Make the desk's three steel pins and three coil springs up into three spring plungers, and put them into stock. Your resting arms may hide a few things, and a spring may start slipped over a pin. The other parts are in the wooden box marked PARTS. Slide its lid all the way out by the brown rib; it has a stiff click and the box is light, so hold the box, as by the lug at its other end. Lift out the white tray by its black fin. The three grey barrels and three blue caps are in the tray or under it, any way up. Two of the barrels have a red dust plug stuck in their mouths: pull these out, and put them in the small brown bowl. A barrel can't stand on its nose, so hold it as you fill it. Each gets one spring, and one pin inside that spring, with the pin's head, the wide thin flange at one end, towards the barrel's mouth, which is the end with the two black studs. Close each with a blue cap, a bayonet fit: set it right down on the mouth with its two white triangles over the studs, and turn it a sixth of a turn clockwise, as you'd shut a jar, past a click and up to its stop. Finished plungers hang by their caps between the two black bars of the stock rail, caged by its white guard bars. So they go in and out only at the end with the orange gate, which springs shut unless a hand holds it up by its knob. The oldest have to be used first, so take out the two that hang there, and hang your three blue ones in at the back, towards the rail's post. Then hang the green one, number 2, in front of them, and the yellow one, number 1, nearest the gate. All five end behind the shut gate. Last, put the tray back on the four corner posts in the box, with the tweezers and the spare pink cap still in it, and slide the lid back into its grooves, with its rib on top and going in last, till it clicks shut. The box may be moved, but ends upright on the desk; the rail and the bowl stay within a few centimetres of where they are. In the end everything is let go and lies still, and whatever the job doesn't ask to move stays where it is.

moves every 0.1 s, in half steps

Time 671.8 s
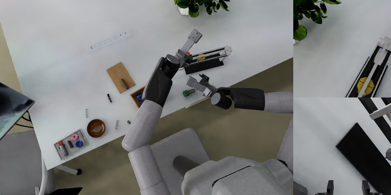C577 R575763338485574565551449569042e659683284 L556726361546570554576501434023e493672251

R510502507515520524500
R510502507515518526500
R511500509515518526500
R514500508513518525500
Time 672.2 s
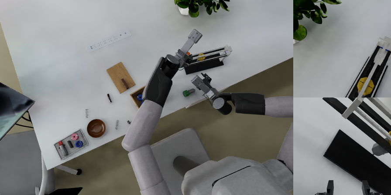C577 R576761341481562576569454555042e661686281 L556726361546570554576501434023e493672251

R511500509515516526500
R512502512515516526500
R513504510514516528500
R510502511514514528500
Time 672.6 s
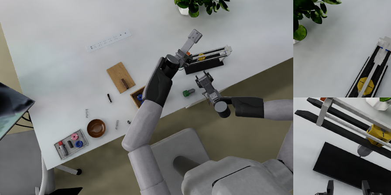C577 R578760345478548585584464541042e662689279 L556726361546570554576501434023e493672251

R509504509514512528500
R509502510515512531500
R510502511513510530500
R510502511512508527500
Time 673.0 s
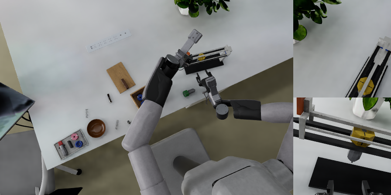C577 R580759347476534591592479532043e662693277 L556726361546570554576501434023e493672251

R509502510512508527500e497530483
R505504504507506518500e498526484
R507506503507506518500
R507498510510504526500
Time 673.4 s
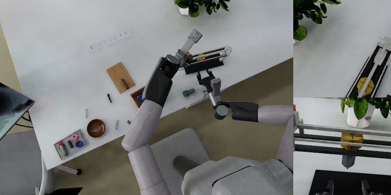C577 R581758349475522594596493527043e661697274 L556726361546570554576501434023e493672251

R506504507507504518500
R504504502504502506500
hold
hold
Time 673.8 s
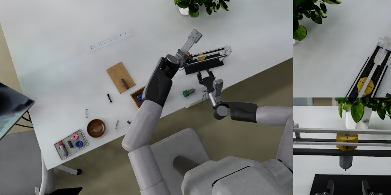C577 R582759350475517595597499525043e660700274 L556726361546570554576501434023e493672251

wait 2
R492502523
R486502546
R486496555
R488494547
